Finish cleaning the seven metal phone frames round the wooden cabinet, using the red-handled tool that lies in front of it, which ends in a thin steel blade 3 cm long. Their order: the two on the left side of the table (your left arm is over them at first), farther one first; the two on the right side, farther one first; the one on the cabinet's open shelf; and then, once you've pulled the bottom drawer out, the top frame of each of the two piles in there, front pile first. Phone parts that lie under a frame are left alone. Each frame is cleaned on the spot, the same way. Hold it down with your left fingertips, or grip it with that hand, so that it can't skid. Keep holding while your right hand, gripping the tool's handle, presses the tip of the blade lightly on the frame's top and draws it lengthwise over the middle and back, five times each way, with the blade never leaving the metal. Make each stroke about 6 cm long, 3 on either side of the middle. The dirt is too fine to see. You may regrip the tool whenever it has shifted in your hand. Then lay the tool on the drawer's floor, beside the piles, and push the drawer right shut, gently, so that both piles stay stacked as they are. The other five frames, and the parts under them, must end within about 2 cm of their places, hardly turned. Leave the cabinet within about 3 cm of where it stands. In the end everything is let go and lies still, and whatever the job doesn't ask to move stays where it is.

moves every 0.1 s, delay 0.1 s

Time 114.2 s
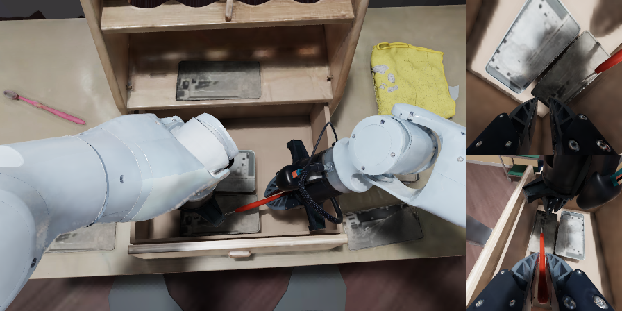C573 R516673282444581486479503598010e604586241 L481686282492599492566500425019e450560254

R501503501 L500508502501501499500
R500502500500502500491 L500508502e507502501
R501502500 L499507500e508500500
R501503499499501500491 L499506501501501500500
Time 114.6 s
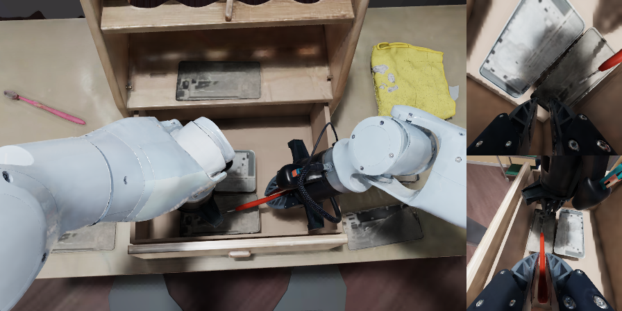C573 R516674283443581487481502598010e604586241 L481689282493599493565499424019e451561255

R501504500499502499491 L499506502
R501502500 L499505500
L499504500
L499504499
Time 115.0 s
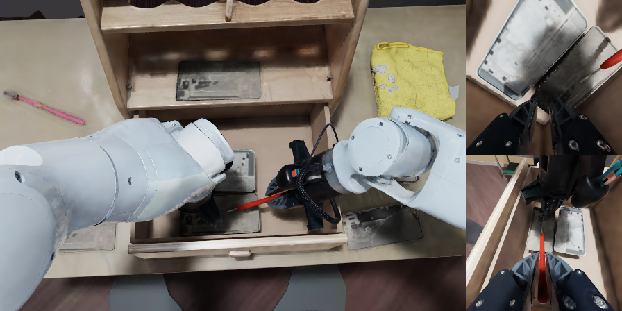C573 R517675283444582488483503598010e604586241 L481690283493600494565500424019e452562255

L499504499
L499504499
L499504499
L499504498
L499504498
L499504498
L499504498
L499504497
L499504497
L499504497
L499504497
L499504497
R505504502 L499504497
R510507503 L499504497
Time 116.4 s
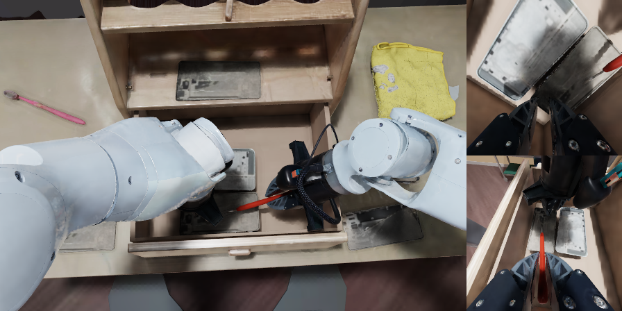C573 R517675283444582487483503598010e604586240 L481690283493600494565500424019e452562255

R515508503500500498491 L499504497
R516506501500500497491 L499504497
R516503502501500496491 L499504497
R517502502501500495491 L499504497
